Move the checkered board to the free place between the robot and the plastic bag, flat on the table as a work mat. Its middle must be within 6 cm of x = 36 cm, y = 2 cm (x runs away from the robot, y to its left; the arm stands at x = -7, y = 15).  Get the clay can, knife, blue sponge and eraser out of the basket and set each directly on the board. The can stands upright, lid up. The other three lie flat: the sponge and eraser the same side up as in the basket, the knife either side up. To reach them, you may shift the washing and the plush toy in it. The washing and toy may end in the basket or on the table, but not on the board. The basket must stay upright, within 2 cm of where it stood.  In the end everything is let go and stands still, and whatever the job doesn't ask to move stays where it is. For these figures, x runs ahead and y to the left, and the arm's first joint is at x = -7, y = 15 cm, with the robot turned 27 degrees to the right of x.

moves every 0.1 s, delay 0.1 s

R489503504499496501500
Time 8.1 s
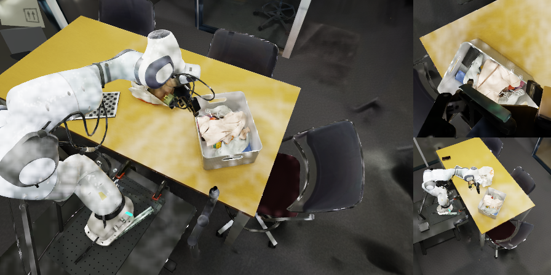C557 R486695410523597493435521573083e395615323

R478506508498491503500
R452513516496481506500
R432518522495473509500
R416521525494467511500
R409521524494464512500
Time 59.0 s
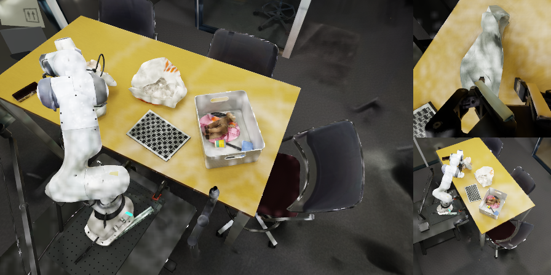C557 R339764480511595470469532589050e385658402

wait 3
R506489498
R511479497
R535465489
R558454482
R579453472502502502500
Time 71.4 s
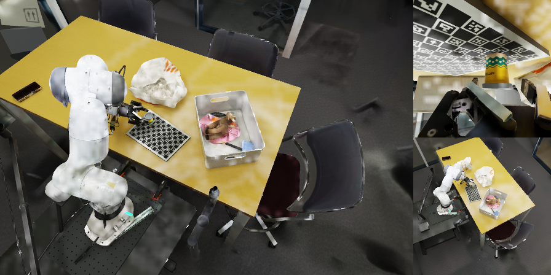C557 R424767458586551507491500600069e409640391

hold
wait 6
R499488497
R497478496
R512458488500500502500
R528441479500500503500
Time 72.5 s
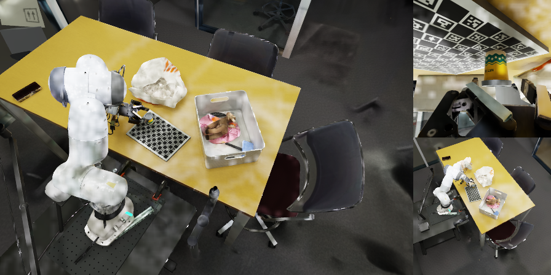C557 R424765459586550508491499600069e409638388

R549436470500502509493
R565438465501502515493
R575445461503504520489
R579451459504504522494
R579458459505505524489
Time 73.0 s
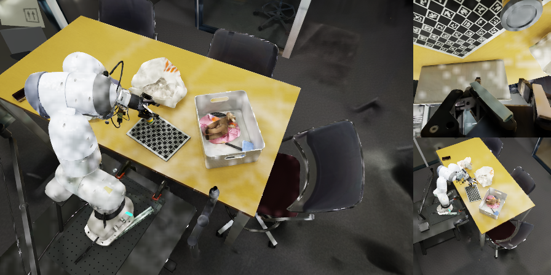C557 R444746452578562506497494600059e410622366

R577463461506506526494
R576470464506507527490
R576474468506507528494
R577481472506508528488
R578487475505508528493
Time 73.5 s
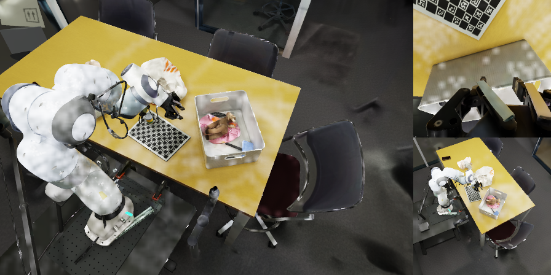C557 R476734437554584502514489598044e408615344

R581493479504508527492
R584499483504508526500
R587511485502508525500
R588520486500508525500
R586534489499507524500
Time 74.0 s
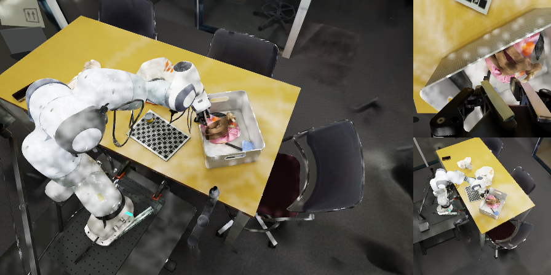C557 R506731424524597502532491594036e418617345

R585544491499507523500
R577560495499504517500
R569572498499502512500
R550577502500500508500
R535576506500499506500
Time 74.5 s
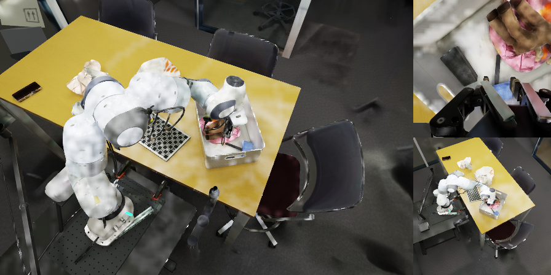C557 R532745416504600499542499591036e439627357

R523558509501498503500
R516542510502498502500
R511523509502498501500
R509510508503498501500
R508503507503498501500
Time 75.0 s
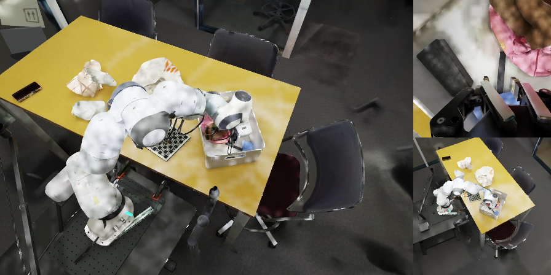C557 R539766416500600497542503591036e452639364

R507501506502498501500
R506502505
R504504504
R503504503
R502504502
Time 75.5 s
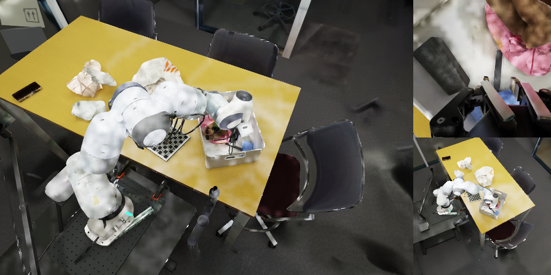C557 R540766417500600498541501591036e453640364

R501503501
hold
hold
R498498500
R498498500
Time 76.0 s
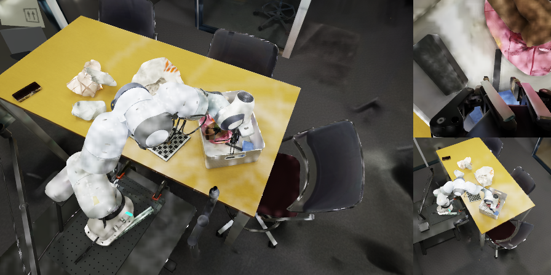C557 R541767417499600499540501591036e454641365

R498498500
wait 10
R501508500
R502518500
R503528500
R504537501
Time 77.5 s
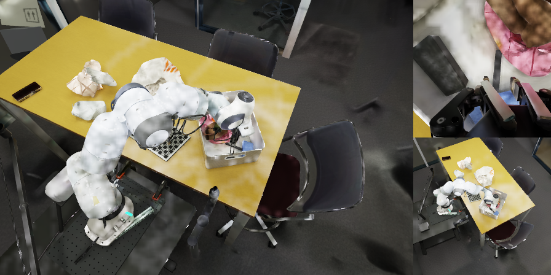C557 R540768417498600499540502591036e454641365

R506538503
R507536504
R508528505
R509520505
R510513506
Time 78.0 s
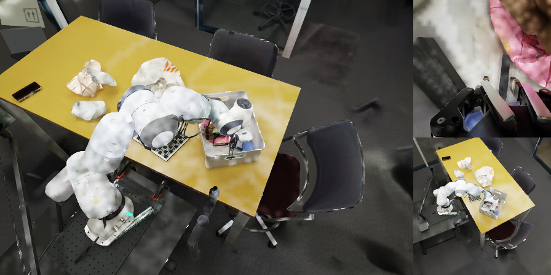C557 R539778416497600498540503591036e457645366

R509509506
R509508506
R508508505
R508508505
R507508504
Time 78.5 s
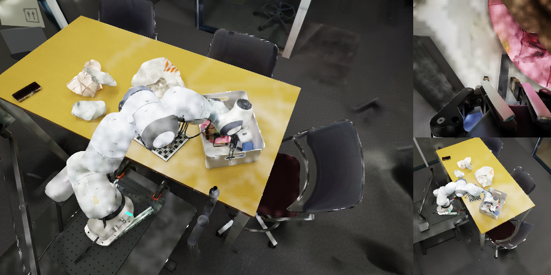C557 R540779417498600498540502591036e458646367

R505506503
R503506502
R501506501
R500506500
R499506499
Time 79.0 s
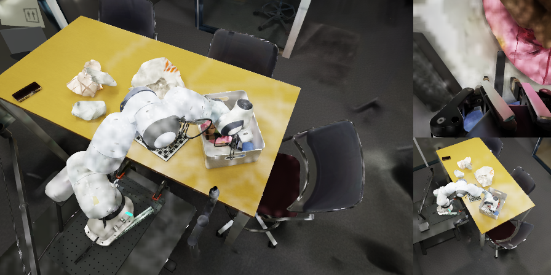C557 R542779418499600499541501591036e458647367

R499502499
R499499499
R499499499500500500489
R499499499500500500489
R499499499500500500491
R498500498
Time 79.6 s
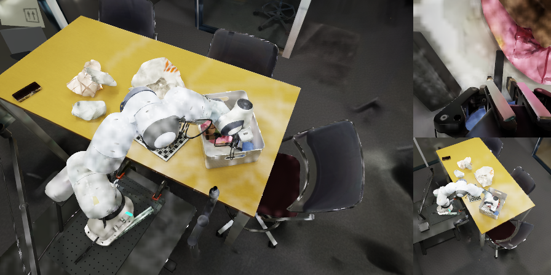C557 R542779418500600499541501591025e458647367

R498500498
R498500498
R498500498
R498500498
R498500498
R498500498
R498500498500500500493
R498500498500500500493
R497500498500500500495
R497500499
R497500499
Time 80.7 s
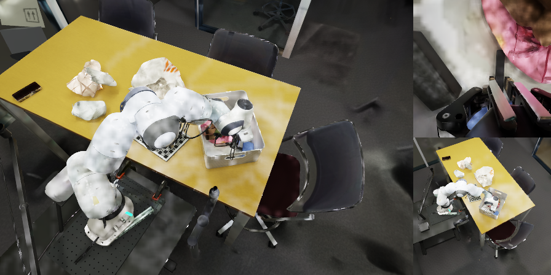C557 R542779418500600500541501591017e458647367

R497500499
R497500499
R497500499
R497500499
R497500499
R497500499500500500482
R497500499500500500482
R497500499500500500485
R497500499500500500486
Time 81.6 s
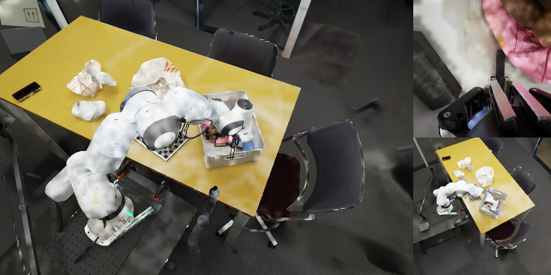C557 R542779418500600500541501591013e458647367

R497500499500500500486
R497500499500500500486
R497500499
R497500499
R497500499
R497500499
R497500499
R497500499
R497500499
R497500499
R497500499
R497500499
R497500499
R497500499
R497488499
R496476499
R494449500
R491422501
R482400502499501501490
R474389503499503501490
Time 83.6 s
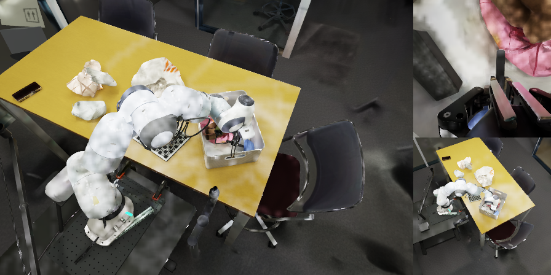C557 R543770419500600500541500591013e455643365

R461391505499504501490
R451398506499506500490
R436413509499507500490
R425425511499508500490
R414445513498509500490
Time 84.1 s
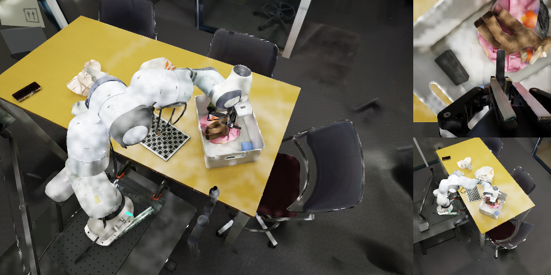C557 R531735424499600501543499590013e440628358

R407460513498509500490
R404480513498509500490
R404494511497509499490
R407509510498509498490
R412519511499509497490
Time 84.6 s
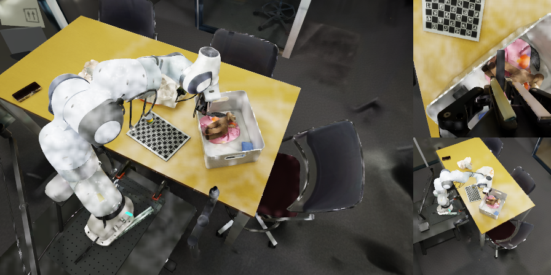C557 R501726433497600501549501587013e424619352

R418529511499509497490
R422535511499509497490
R431539510500508497490
R437542510500508496490
R447543510500507496490
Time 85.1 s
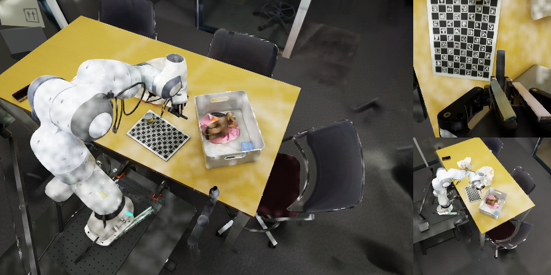C557 R466741441496600499555503583013e416618352

R455545511500506497490
R464545510500505497490
R471545510500504497490
R479542509500503497490
R483539509500503498490
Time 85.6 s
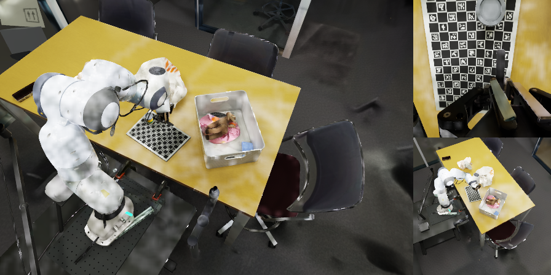C557 R448760444497600500559502581013e418620359

R489534509500502498490
R493530508500502498490
R497523507500502497490
R500518507500502497490
R503511507500502497490
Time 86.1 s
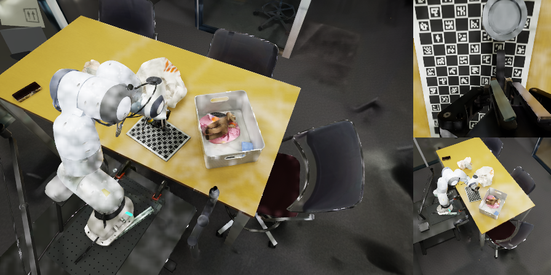C557 R442774445497600499559502581013e422625368

R505506507500502497490
R506501507500502497490
R506498507500502497490
R506497507500502497522
R506497507500502497522
